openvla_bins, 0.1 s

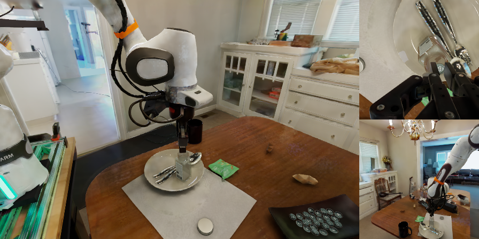R 9 92 578, 2 89 45, -4 -45 89, 16. Camera 485, -2 -89 -46

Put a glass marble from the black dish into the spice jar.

128 127 128 128 128 127 9
